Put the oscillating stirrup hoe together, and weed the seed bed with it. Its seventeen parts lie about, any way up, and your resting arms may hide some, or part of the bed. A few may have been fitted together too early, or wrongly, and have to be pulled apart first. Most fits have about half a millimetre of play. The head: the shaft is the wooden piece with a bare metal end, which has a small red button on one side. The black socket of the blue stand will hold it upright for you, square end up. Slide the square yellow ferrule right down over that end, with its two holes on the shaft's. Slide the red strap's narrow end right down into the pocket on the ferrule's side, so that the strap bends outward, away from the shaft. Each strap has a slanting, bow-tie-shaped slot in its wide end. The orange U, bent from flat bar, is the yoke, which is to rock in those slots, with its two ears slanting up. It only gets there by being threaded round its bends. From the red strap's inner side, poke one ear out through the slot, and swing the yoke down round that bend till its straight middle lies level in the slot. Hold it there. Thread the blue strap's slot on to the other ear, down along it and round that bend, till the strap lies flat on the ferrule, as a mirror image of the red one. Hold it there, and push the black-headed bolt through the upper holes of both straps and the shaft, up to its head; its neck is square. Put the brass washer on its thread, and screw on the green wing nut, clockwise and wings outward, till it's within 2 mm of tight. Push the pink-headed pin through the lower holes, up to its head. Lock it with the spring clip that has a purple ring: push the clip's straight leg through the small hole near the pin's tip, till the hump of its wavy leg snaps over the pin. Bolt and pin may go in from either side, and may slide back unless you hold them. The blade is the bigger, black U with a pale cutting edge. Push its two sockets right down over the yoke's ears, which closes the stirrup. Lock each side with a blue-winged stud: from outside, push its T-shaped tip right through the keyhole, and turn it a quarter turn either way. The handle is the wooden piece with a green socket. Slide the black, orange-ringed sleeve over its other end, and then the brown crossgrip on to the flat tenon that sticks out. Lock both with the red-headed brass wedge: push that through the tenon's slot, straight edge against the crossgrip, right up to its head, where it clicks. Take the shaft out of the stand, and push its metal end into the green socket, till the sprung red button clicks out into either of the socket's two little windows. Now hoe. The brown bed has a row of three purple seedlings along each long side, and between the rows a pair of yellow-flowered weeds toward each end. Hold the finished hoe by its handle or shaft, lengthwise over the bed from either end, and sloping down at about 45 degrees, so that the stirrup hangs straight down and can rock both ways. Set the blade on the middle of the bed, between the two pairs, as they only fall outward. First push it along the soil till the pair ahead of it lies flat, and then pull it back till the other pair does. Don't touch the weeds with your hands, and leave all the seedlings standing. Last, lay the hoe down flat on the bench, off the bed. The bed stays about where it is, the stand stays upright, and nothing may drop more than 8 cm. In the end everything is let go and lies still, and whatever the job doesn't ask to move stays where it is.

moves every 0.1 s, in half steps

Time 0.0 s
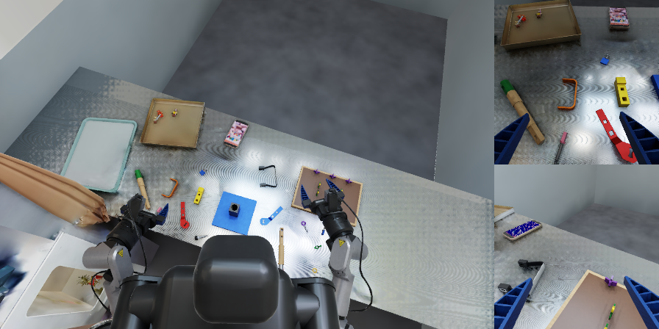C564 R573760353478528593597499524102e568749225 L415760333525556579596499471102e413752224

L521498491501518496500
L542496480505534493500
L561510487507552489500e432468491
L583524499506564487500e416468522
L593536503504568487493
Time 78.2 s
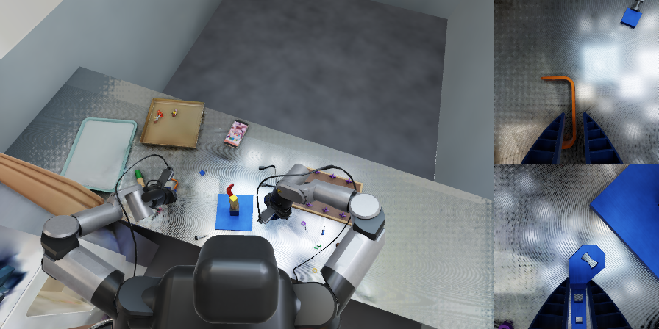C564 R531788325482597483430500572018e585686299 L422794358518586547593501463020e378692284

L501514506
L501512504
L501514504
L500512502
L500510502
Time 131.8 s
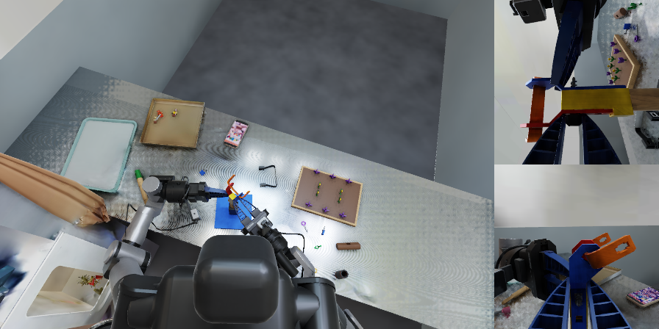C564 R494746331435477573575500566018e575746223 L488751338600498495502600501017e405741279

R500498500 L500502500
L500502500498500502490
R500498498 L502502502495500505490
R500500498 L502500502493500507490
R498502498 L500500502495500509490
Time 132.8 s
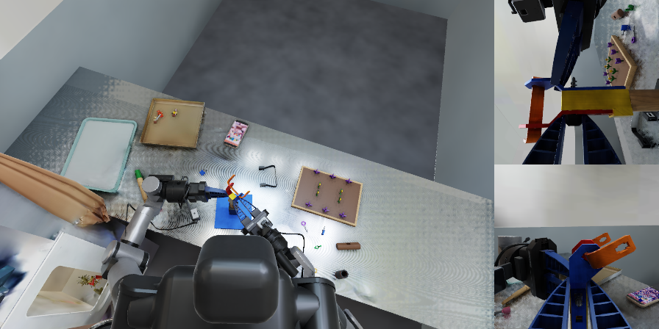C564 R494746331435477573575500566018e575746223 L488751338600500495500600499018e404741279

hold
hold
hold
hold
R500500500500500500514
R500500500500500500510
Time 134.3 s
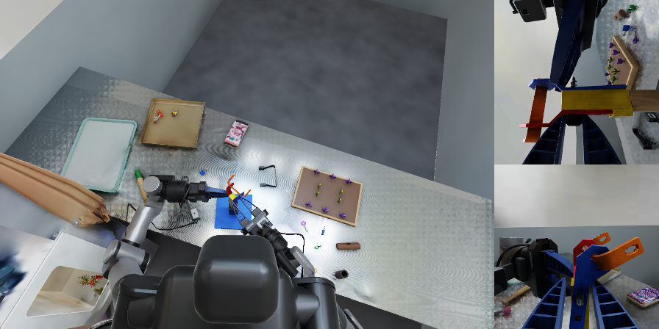C564 R494746331435477573575500566027e575745223 L488751338600499495501600499018e404741279

R509502491
R519508479
R528512470
R530514468
R528512468
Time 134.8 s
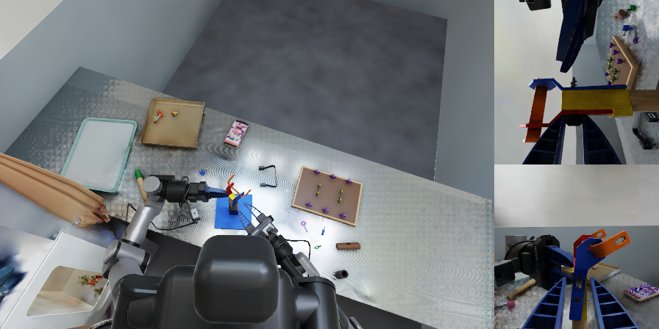C564 R499748325435477573575500567027e578742218 L488751338600499495501600499018e404741279

R518508481
R507504495
hold
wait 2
R522506511485504496500
R545510522473506492500
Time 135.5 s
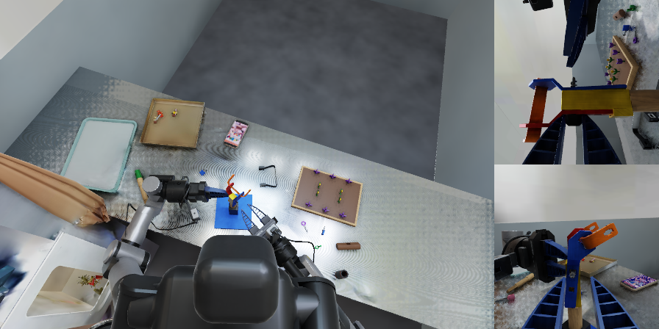C564 R504750326436484576576504565027e582739217 L488751338600499495501600499018e404741279

R557534532459508483500
R558564542447508479500
R554576529442506476500
R552582513444504472500
R551582487443500470505
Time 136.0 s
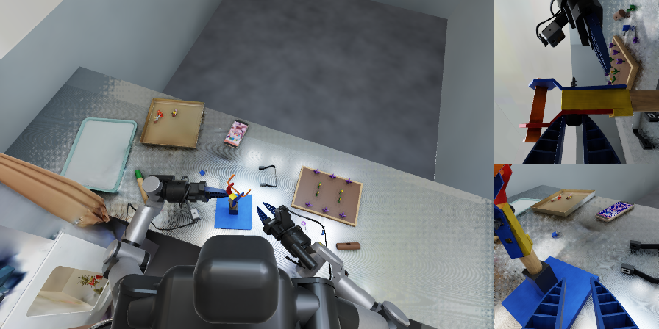C564 R519770331445537574583519552028e602723231 L488751338600499495501600499018e404741279

R554578470445496467505
R558568454449494467508
R565558445451494466506
R568546434453494466508
R569534432457494466505
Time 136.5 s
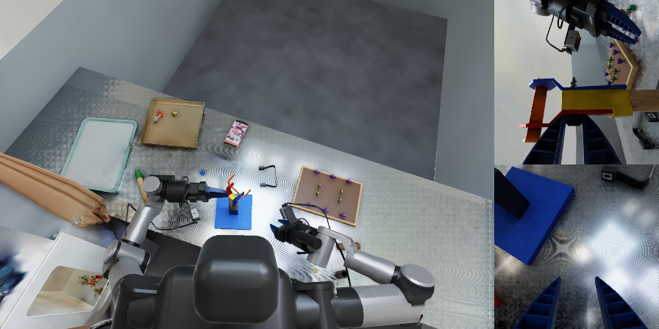C564 R536787316461582542587518545039e612699252 L488751338600499495501600499017e404741279

R571520428459494467507
R570512426461494469505
R572504425464492471507
R572498425464492473505
R575490427466494472500
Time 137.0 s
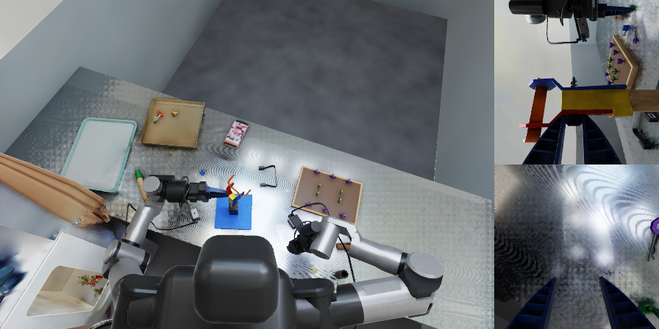C564 R555789294484599506589511545048e613688258 L488751338600499495501600499017e404741279

R575486427468494472500
R577484427468494472500
R574484425468494472500e500506502
R557502446477494479500e500522502
R533522461484496488500
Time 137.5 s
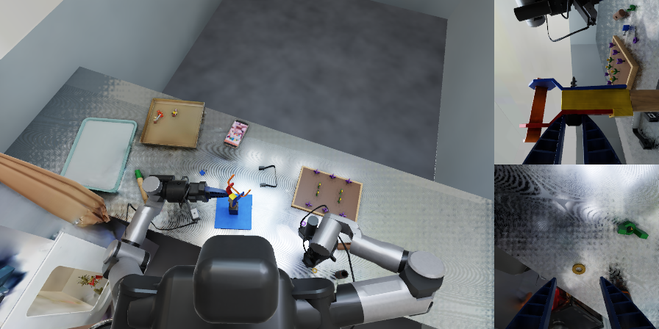C564 R572788277507598480588503548048e612686259 L488751338600499495501600499017e404741279

R517518477491500493500
R505506491
hold
hold
hold
R501516496500502498488
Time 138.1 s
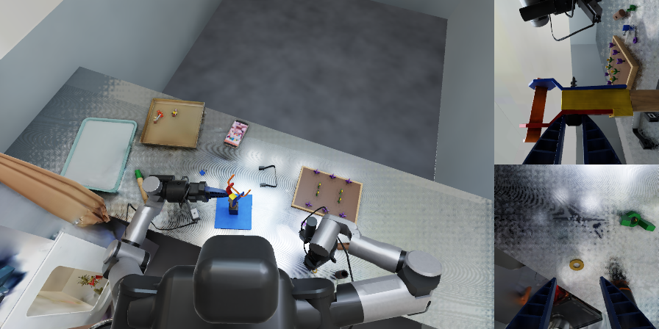C564 R574790275509597478588503548046e612689259 L488751338600499495501600499017e404741279

R501530494500504498488
R500530488498506498493
R501524492498506498500
R499516496
R499514496
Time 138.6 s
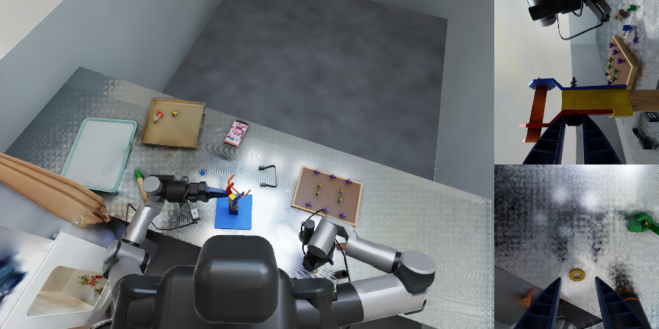C564 R574795274510597477590502545038e612694259 L488751338600499495501600499017e404741279

R501514496
R501514494
R501514496
R499512496
R499510496
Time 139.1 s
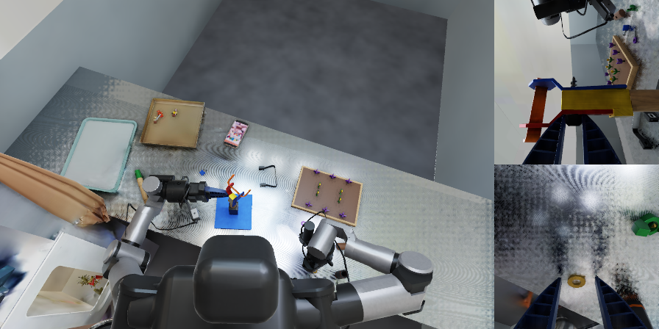C564 R575798273510597477590502544038e612695259 L488751338600499495501600499017e404741279

R499508496
R500506498
hold
hold
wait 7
R500500500500500500494
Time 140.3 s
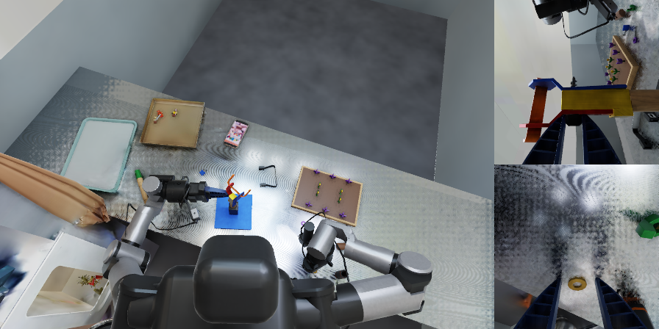C564 R574799272510597477590502544036e612696259 L488751338600499495501600499017e404741279

R500500500500500500494
R500500500500500500488
R500500500500500500488
R500500500500500500488
R500500500500500500488
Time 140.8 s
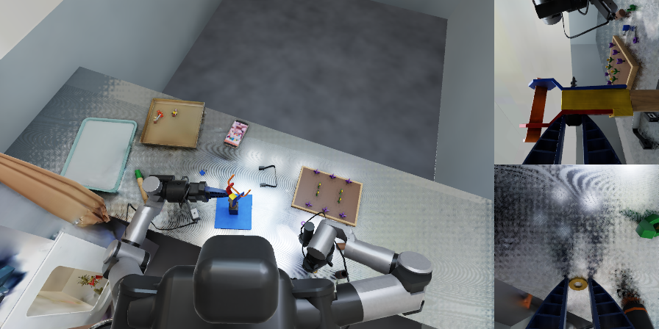C564 R574799272510597477590502544021e612696259 L488751338600499495501600499017e404741279

R500500500500500500489
R500500500500500500494
R500500500500500500494
R500500500500500500494
R500500500500500500504
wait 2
R500488500
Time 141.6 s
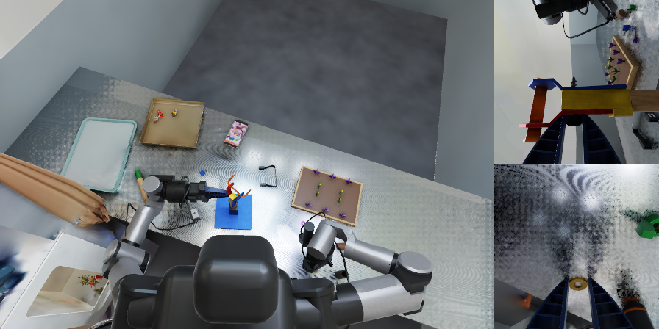C564 R574799272510597476590502544021e612695259 L488751338600499495501600499017e404741279

R500474500
R503452504
R503436506
R503458506
R501486506
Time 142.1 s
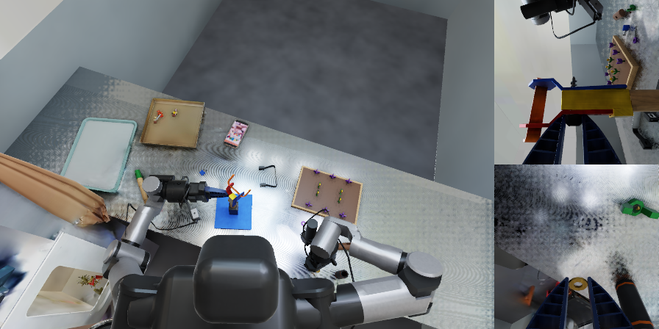C564 R575789272509597476590502544021e612688258 L488751338600499495501600499017e404741279

hold
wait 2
R481498523511502505500
R464500545524502511500
R442508565533502520500
R429516570538504523500
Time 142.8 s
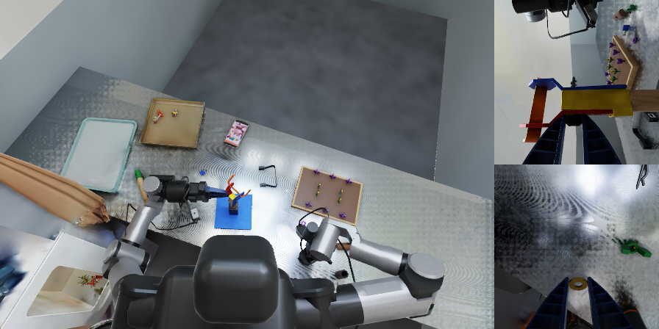C564 R565790284499600496590502543021e613687257 L488751338600499495501600499017e404741279

R419512572538506525500
R412508567534504530500
R412496565535504532500
R412488563533506532500
R411474557533504534500
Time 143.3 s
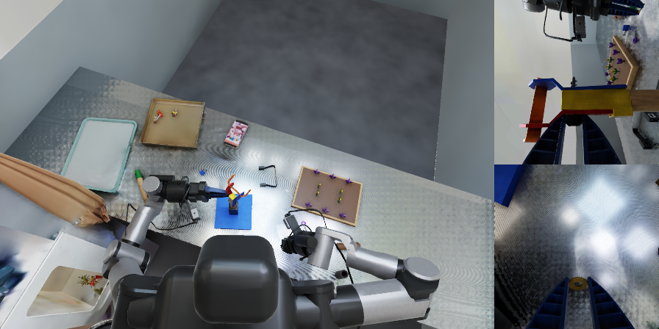C564 R543789303473591530590513541021e613694254 L488751338600499495501600499017e404741279

R411466555533504536500
R414456546531502536500
R415446542531502536500
R420436537531502536500
R424430531530500538500
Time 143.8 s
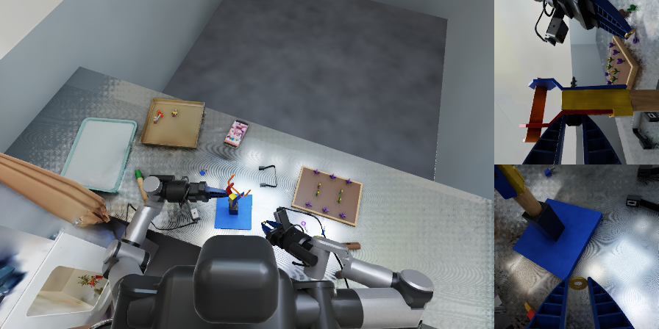C564 R520774316447564556584528547021e612704247 L488751338600499495501600499017e404741279

R429422526530500538500
R436416521529500536500
R438412517529496534500
R437410515531496534500
R449444525519498522500
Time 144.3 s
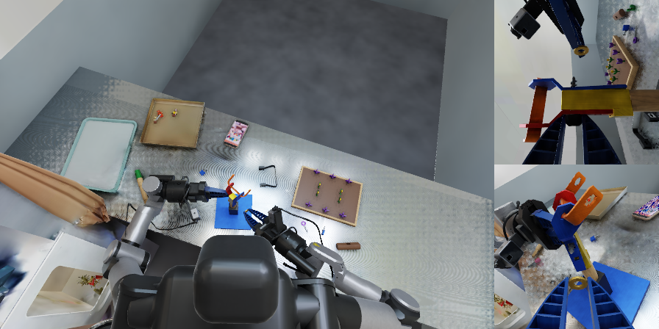C564 R503752322431528566571538559021e606718237 L488751338600499495501600499017e404741279

R459480536505500509500
R475492526
R491494507
hold
hold
R497502505
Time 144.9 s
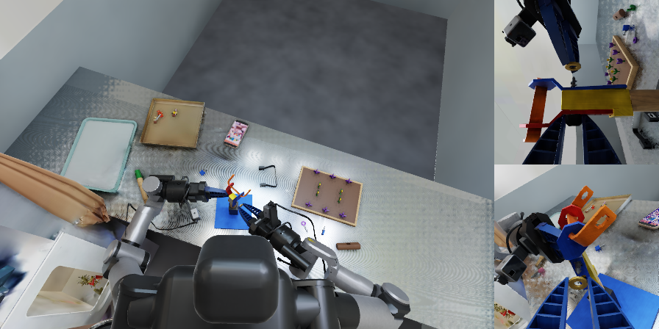C564 R498750326430525567570539559021e604723241 L488751338600499495501600499017e404741279

R493502509500498498500
R491500511
R493500511
R497500505
R500500502
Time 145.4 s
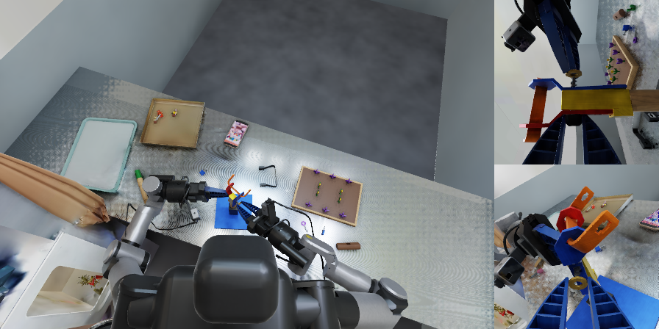C564 R497751328429525566570539560021e603724244 L488751338600499495501600499017e404741279

hold
hold
R496500503
R493500507
R491500509
R491500509
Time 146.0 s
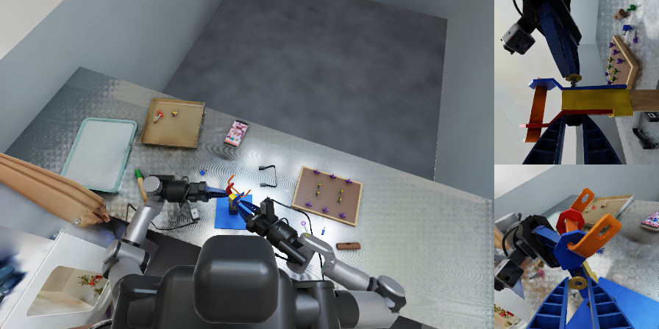C564 R496750329429525566570539560021e602725246 L488751338600499495501600499017e404741279

R493500509
R493500509
R495500505
R498500502
hold
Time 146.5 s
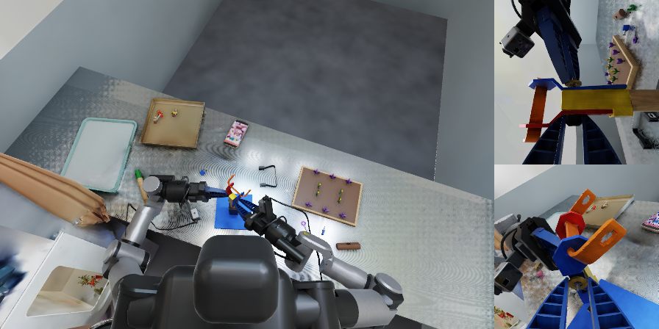C564 R495750330429525566570539560021e602726248 L488751338600499495501600499017e404741279

hold
R497502505
R493502509502498502500
R495500507
hold
hold
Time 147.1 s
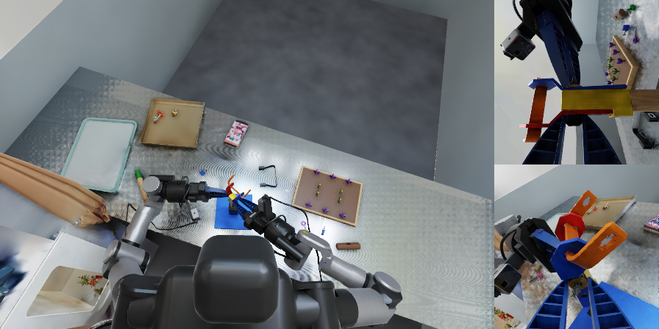C564 R494751332429524566569539561021e601726249 L488751338600499495501600499017e404741279

hold
R500500500500500500514
R500500500500500500508
hold
hold
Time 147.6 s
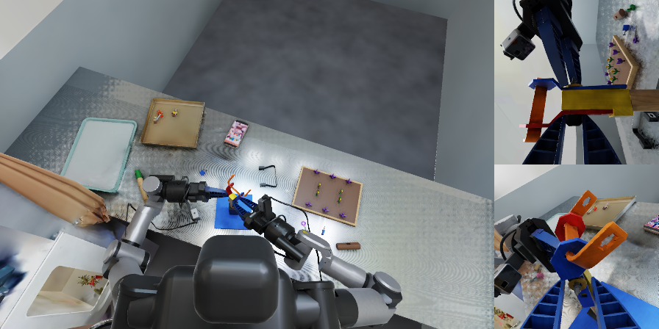C564 R494751332429524566569539561029e601726248 L488751338600499495501600499017e404741279

hold
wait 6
R503498495
R507498493
R518496483
R527492476
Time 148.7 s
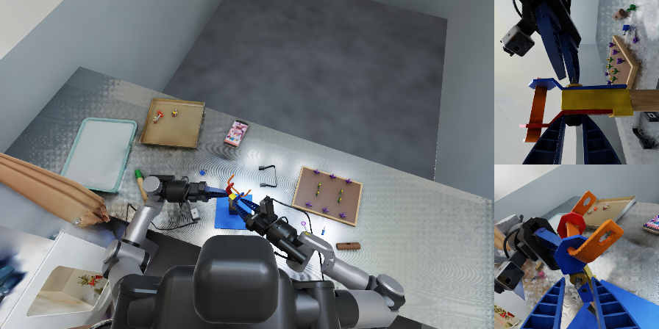C564 R496750329428524566569539561029e603725246 L488751338600499495501600499017e404741279

R529492474
R527494476
R516498486
R505500495
hold
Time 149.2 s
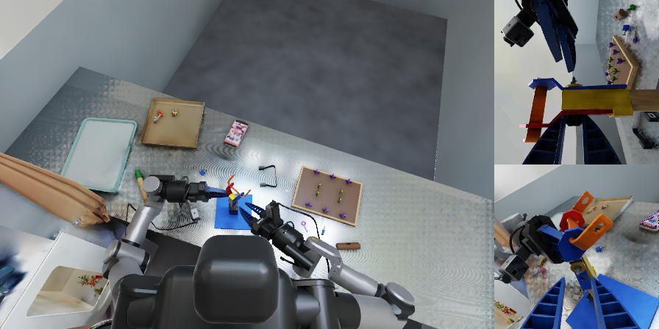C564 R500748326429524566569539561029e606719241 L488751338600499495501600499017e404741279

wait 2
R523520491484506500500
R544540482468510500500
R562570479451516499500
R572588482441520496500
R580588483439526494500
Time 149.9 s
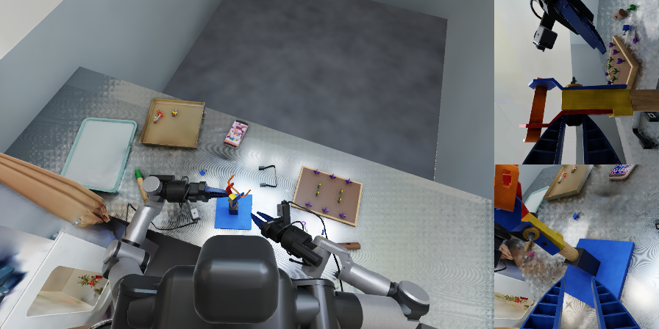C564 R514764321438550560576558530029e611708242 L488751338600499495501600499017e404741279

R585582484442530492500
R590572481446534489506
R596566479446536489506e511436533
R600554476450540489508e508434531
R608548475451542485505
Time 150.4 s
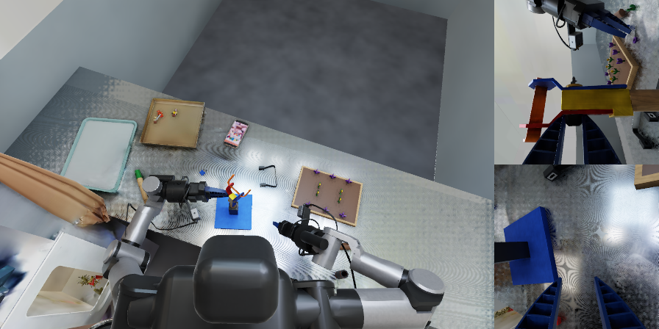C564 R538782314461582543580553472037e614693248 L488751338600499495501600499017e404741279

R606536467454546486507
R611526468457550484505
R610516462457552484505
R608508461459556483500
R603498457463558483500
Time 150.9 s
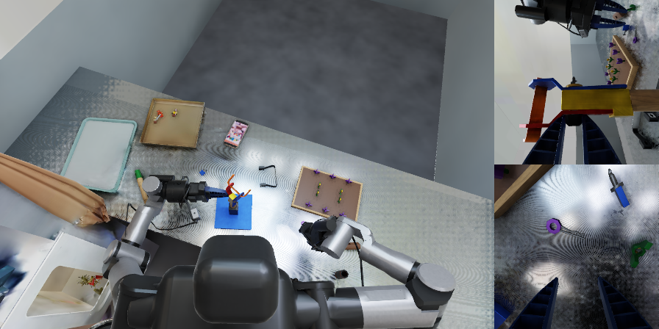C564 R566788302488598516556520420044e614682251 L488751338600499495501600499017e404741279

R597492454465560483500
R574500465474548485500
R551510477482534490500
R522508487491518495500
R506502497
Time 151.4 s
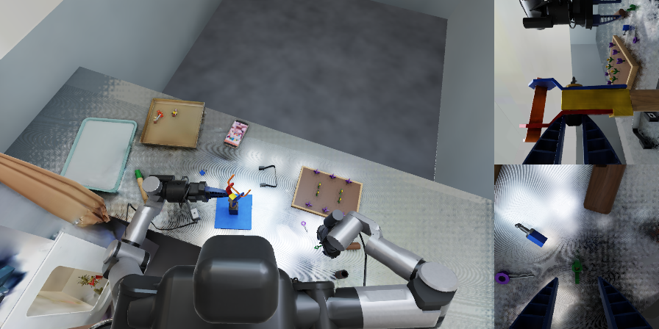C564 R580788295501600500528500404044e613680251 L488751338600499495501600499017e404741279

R498500500
hold
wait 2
R500514500500500500494
R500528500500500500494
R498532498498502500489
